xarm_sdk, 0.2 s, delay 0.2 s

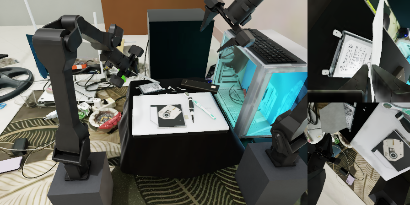R 249 -118 299, 27 50 -82, -70 -49 -53, 86. L 413 137 93, 43 -48 -77, 51 -57 64, 3. Camera -363 105 518, 80 -5 -60, -7 -100 -1
right.set_servo_cartesian([248.8, -117.7, 298.7, -147.3, 12.7, -46.9])
right.set_gripper_position(850)
left.set_servo_cartesian([412.5, 136.7, 92.8, 140.1, 0.1, 41.7])
left.set_gripper_position(25)

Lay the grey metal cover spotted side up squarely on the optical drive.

right.set_servo_cartesian([234.4, -105.9, 302.0, -150.4, 18.1, -50.4])
left.set_servo_cartesian([418.3, 129.0, 107.3, 140.0, 0.1, 41.8])
left.set_gripper_position(0)
